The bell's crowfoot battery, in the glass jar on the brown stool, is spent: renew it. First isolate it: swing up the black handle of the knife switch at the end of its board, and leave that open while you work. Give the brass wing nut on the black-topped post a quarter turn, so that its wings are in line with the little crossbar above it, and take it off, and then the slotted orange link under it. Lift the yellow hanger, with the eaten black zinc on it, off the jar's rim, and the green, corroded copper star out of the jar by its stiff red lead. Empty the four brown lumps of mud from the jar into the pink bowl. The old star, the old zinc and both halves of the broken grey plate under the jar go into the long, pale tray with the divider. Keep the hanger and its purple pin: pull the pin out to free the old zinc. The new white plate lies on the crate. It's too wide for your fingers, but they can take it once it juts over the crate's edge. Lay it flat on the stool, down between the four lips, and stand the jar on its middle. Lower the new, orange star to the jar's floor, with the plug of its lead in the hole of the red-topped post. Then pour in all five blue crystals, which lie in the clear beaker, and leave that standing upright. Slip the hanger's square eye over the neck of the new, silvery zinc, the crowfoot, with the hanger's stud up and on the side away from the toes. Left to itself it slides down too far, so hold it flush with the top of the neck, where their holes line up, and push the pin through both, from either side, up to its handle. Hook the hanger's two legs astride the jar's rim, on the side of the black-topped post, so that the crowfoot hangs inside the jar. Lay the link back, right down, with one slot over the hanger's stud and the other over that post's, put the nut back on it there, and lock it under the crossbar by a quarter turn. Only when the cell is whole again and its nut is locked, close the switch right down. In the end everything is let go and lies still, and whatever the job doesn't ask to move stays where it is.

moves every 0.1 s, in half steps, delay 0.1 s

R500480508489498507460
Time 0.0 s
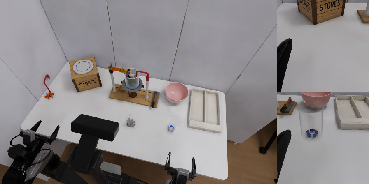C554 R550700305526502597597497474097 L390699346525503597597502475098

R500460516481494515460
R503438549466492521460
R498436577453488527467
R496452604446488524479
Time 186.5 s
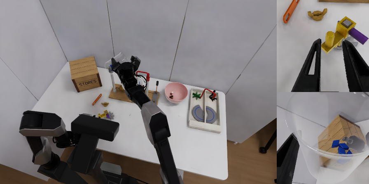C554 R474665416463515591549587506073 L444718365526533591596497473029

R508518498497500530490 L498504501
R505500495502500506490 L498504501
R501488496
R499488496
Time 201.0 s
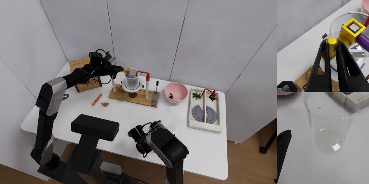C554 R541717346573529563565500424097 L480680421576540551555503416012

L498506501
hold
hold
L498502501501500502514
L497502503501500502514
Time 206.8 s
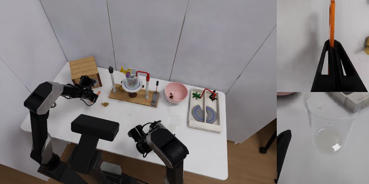C554 R541717346573529563565500424097 L433730408523585547586504449004

L526392506550532518496
L530390504555536519496
L529392501555536519496
L526392504555534519496
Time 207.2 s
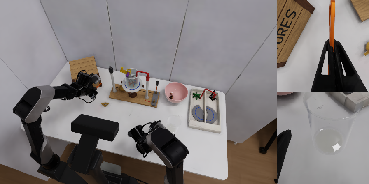C554 R541717346573529563565500424097 L438706410526567570566540437004

L524390504555534519496
L524392504555534519496
L526394504555534519496
L534406510553536519496
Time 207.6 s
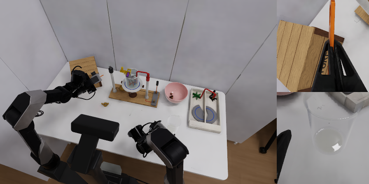C554 R541717346573529563565500424097 L442688411535545582544569443004

L539418515553536519496
L554438525553534519496
L567454534555532519496
L588490543551534520496
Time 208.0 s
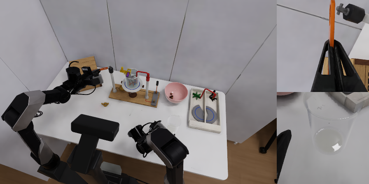C554 R541717346573529563565500424097 L453671415554516582516594471004

L601510548549534520496
L589518539538528517496
L572518529526522512496
L538502513515512502496
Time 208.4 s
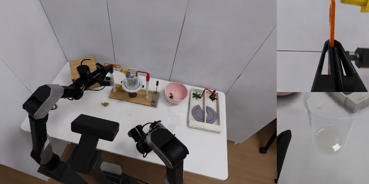C554 R541717346573529563565500424097 L469675423569504572499600495004

L516492504508502498496
L505492497
L505492497
L503492497
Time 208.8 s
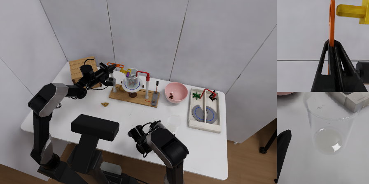C554 R541717346573529563565500424097 L471674424570502572499600498004

L503492497
L503494497
L502494499
hold
hold
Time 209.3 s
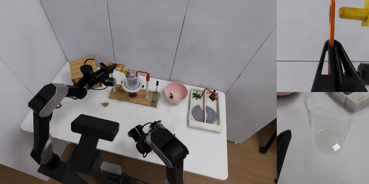C554 R541717346573529563565500424097 L471674423570501572500600499004

hold
hold
L499506498
L499512498
L498518499498502501496
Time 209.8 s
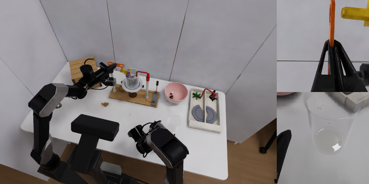C554 R541717346573529563565500424097 L471673423570500572500600500004

L500520500
L500520500
L500520500
L500524500
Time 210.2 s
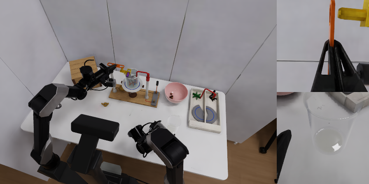C554 R541717346573529563565500424097 L471675423570500571500600500004

L499524502
L499524502
L501526502
L499528502
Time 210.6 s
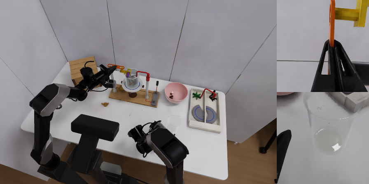C554 R541717346573529563565500424097 L471676423570499571501600500004

L497526503
L495522503498498501496
L497522503
L499524502
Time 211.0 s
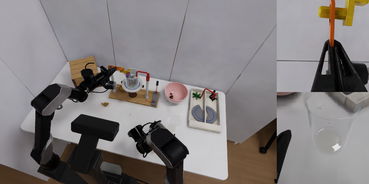C554 R541717346573529563565500424097 L471680423570500571500600500004

L499524502
L499518502
L499512502
L499508502
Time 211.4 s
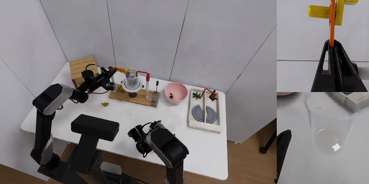C554 R541717346573529563565500424097 L471682423570500571500600500004

L498508501
L498508501
L498508501
L499506502
L498506501
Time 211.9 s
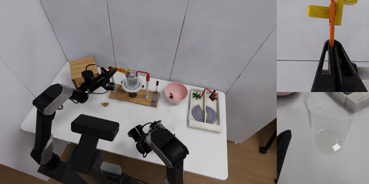C554 R541717346573529563565500424097 L471682423570500572500600500004

L498504501
L500504500
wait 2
L501500502500500500516
L501498502500500500516
L483496484500500500512
L469494467
L463502452485496491500
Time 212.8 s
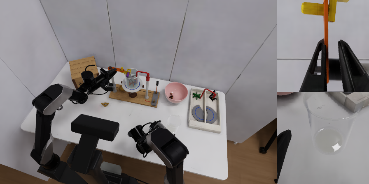C554 R541717346573529563565500424097 L468684421570502572499600498019

L465510447470490481500
L475524453460482473540
L487532458453480469540
L487538460452476467529
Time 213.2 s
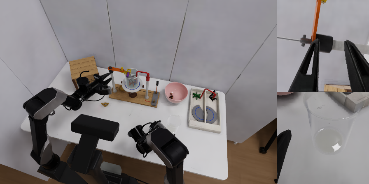C554 R541717346573529563565500424097 L462689413561511579520594471052

L483540459455472469511
L481540458460470465500
L476542457464468464500
L479552460466466464500
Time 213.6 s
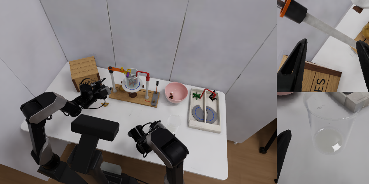C554 R541717346573529563565500424097 L457697407547521586548575455063

L483556465466464464500
L486562471468462463500
L489568474470462464500
L494572479474460463500
